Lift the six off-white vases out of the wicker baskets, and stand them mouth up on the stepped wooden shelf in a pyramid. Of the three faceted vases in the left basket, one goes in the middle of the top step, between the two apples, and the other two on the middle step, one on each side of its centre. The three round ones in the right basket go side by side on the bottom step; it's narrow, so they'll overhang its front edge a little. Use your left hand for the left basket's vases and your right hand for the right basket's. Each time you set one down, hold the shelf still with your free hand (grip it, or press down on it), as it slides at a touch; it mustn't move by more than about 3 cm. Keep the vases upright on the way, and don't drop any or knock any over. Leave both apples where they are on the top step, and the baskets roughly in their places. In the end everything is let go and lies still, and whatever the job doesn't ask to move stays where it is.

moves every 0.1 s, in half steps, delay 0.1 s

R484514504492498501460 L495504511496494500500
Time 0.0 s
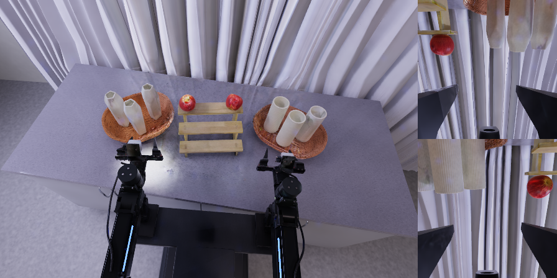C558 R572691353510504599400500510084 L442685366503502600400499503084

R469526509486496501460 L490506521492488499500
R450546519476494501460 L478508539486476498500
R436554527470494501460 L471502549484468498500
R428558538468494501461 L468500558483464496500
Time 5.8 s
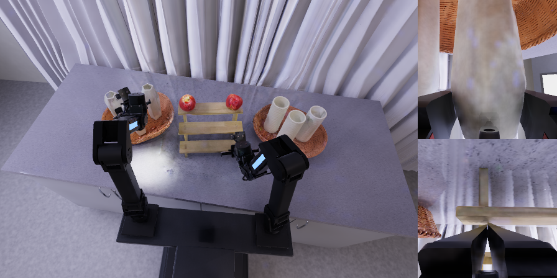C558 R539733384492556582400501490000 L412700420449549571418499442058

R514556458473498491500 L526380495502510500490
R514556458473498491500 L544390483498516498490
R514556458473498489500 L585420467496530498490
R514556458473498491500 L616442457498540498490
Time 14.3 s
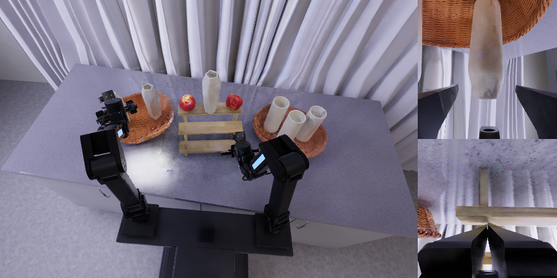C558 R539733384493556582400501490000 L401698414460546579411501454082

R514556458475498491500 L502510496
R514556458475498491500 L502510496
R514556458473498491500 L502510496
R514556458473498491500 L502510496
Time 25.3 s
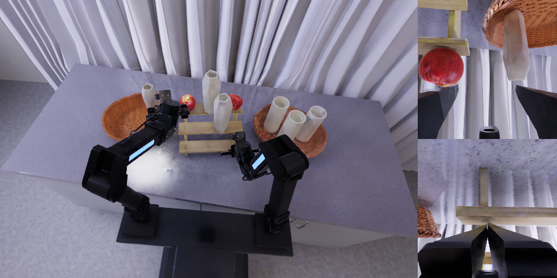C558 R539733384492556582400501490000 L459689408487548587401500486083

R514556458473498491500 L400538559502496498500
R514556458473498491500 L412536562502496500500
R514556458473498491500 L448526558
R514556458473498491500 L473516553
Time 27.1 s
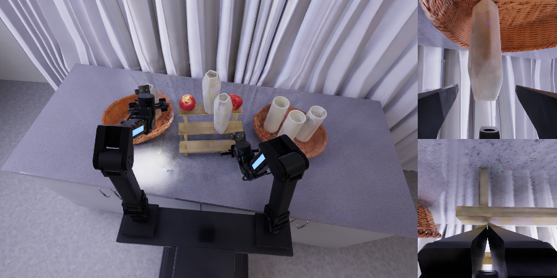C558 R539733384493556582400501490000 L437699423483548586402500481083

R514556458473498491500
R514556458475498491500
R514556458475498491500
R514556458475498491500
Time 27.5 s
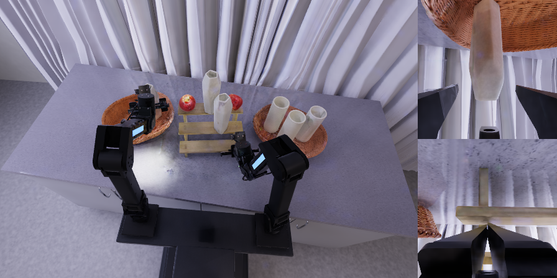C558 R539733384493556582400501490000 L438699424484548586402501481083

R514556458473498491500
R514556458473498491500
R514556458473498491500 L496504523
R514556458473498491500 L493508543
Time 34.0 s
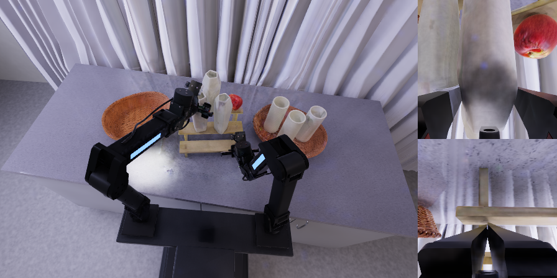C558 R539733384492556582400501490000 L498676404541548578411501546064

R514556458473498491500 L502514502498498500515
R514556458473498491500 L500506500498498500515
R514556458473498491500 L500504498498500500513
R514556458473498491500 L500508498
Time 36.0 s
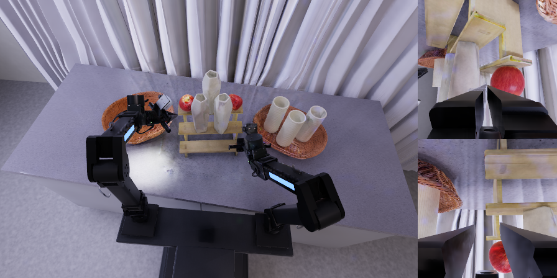C558 R548709378500556583400500501037 L471697401575550543450501586000

R616446478488546499540 L541606506496540498500
R615448482488548501526 L546590499496526496500
R614460490490548501509 L534564496497514494500
R614470496490548501500 L517552494497508494500
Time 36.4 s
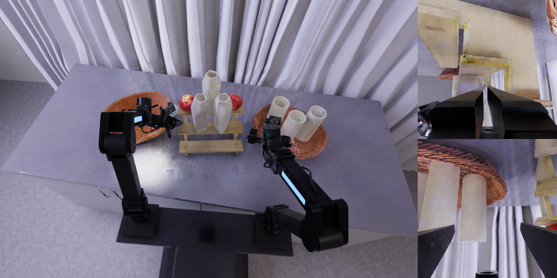C558 R569697375524561575404500530082 L477715404582552526469501595000

R606494511492542501500 L502542484490502497500
R597510524494536501500 L499544472484500502500
R568516533498520500500 L497544468480500504500
R544508540502510500500 L492554465475498507500
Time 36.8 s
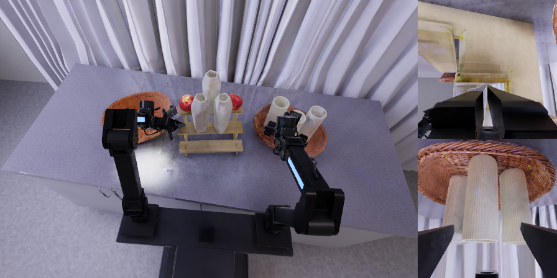C558 R588698378541566563415502552083 L478719405583550526471499596000

R519500528 L492552465477498507500
R505494513 L492550467477496509500
R501492506 L492550467477496509500
R502494504 L490550467475496511500
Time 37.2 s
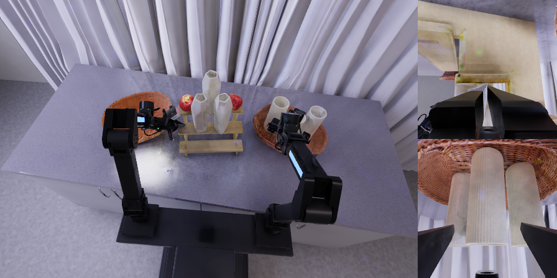C558 R592699382542566562416502555083 L478719404584548526472499596000

R502494504 L490550467475496511500
R500494504 L490550467475496511500
R500494504 L490550467475496511500
R500494504 L490550467475496511500
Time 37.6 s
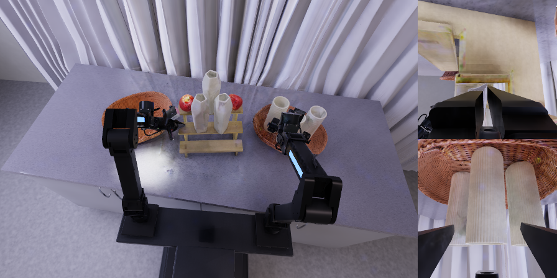C558 R592699382542566563416502555083 L478719404584548525472499596000

R500494504 L490550467475496511500
R500494504 L490550467475494511500
R500496502 L490550467475494511500
L490550467475496511500
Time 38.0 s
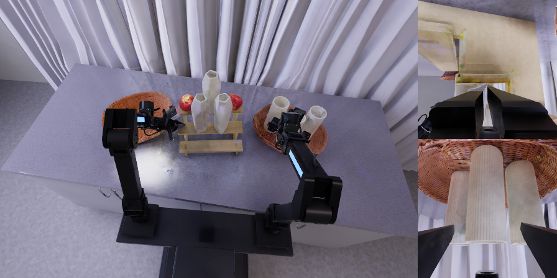C558 R592699382542565563416501555083 L478719404584548525472499596000

L491550469475496511500
L490550467475496511500
L490550467477494510500
L491550469477494510500
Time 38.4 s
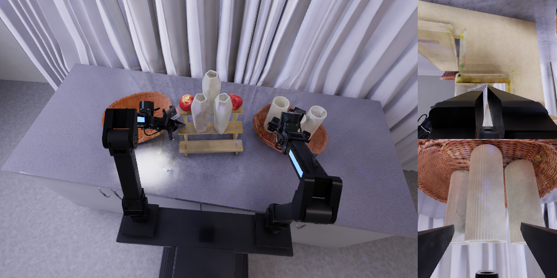C558 R592698382542565563416501555083 L478719404584548525472499596000

L491550469475496511500
L491550469475496511500
L491550469475496511500
L491550469477496510500
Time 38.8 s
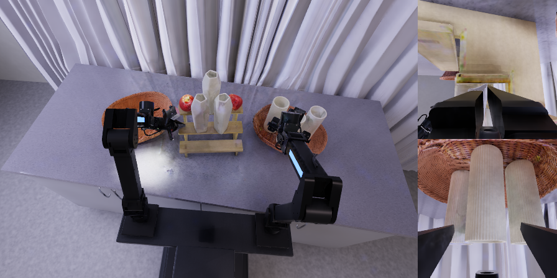C558 R592698382542565563416502555083 L478719404584548525471499596000

L491550469477496510500
R514508517 L491550469477496510500
R525518531 L491550469477496510500
R533522545 L491550469477496510500
R534520551 L491550469477496510500
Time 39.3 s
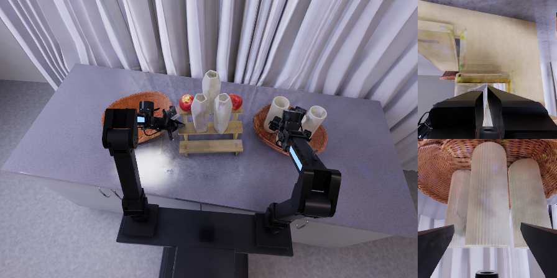C558 R595701386543566562417503555083 L478719404584548525471499596000

R532514551 L491550469477496510500
R529514549 L491550469477496510500
R525512544 L491550469477496510500
R524514538 L491550469477496510500
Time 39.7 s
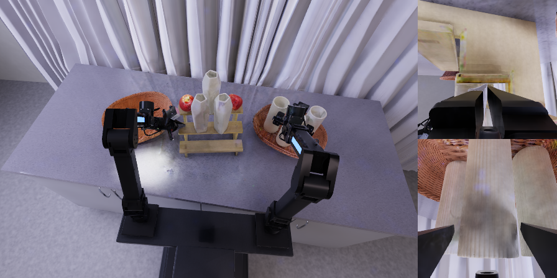C558 R601705395543566562417503555083 L478719404584548525472499596000

R512508523502498502460 L491550469477496510500
R503504512502498502460 L491550469477496510500
R500502504502498502460 L491550469477496510500
R500502504502500502460 L491550469477496510500
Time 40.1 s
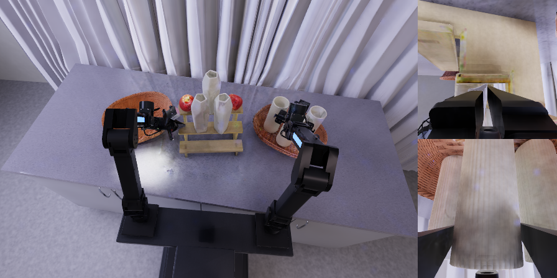C558 R603706398543565562416502555076 L478719404584548525472499596000

R500502504502500502460 L491550469477496510500
L491550469477494510500
R500484502 L491550469477494510500
R500464502 L491550469475496511500
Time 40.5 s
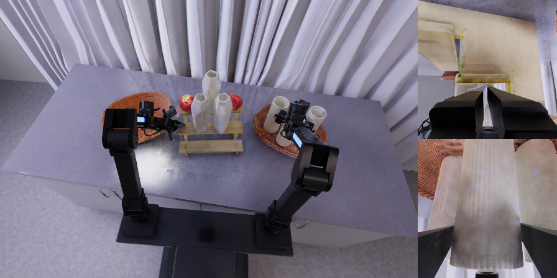C558 R604706398543566562416502555076 L478719404584548526471499596000

R500424504 L491550469475496511500
R501388508506500499490 L491550469475496511500
R478376498508496499490 L491550469477496510500
R454386485504492502490 L491550469477496510500
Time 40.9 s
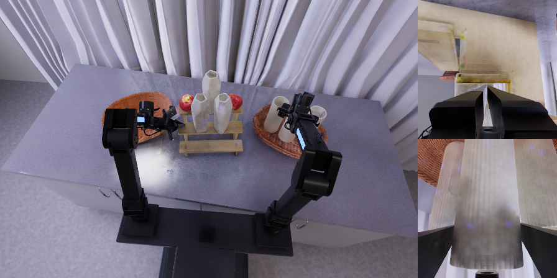C558 R603692398542566562416503554076 L478719404584548525471500596000

R414428469500484502490 L491550469477496510500
R389462461502480502490 L491550469477496510500
R373488457502476502490 L491550469477496510500
R375492457502476502490 L491550469477496510500
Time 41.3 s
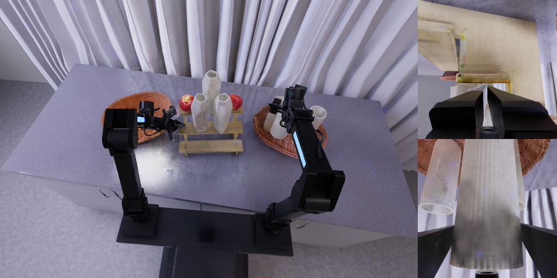C558 R585680392534566567410502543076 L478719404584548525471500596000

R377488457504478500490 L491550469477496510500
R377488457506480501490 L491550469477496510500
R377490457504480502490 L491550469477496510500
R379490457504480502490 L491550469477496510500
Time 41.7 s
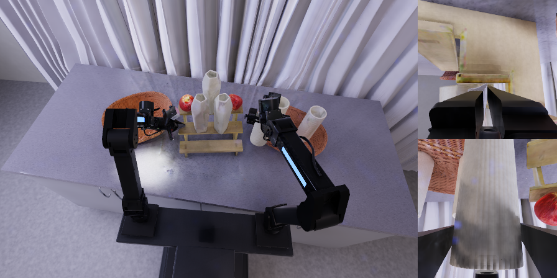C558 R560680383521566572403503526076 L478719404584548525472499596000

R377490461504480502490 L491550469477496510500
R378492465504480502490 L491550469477496510500
R373490477504480502490 L491550469477496510500
R372486485506480503490 L491550469477494510500
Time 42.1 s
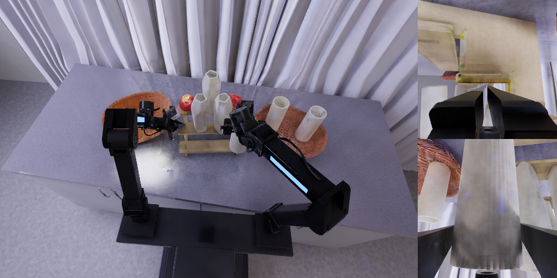C558 R535680375508567574400504508076 L478719404584548525472499596000

R369486498506480503490 L491550469477494510500
R368486508504478504490 L491550469475496511500
R370488522504478504490 L491550469475496511500
R371490532504478504490 L491550469475496511500
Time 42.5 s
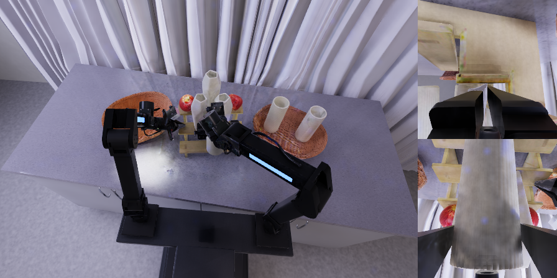C558 R509679374496567574400504491076 L478719404584548525471499596000

R385512538504482504490 L491550469477496510500
R402532539505486506490 L491550469477496510500
R435540533504492504490 L491550469477496510500
R455534527504496504490 L491550469477496510500
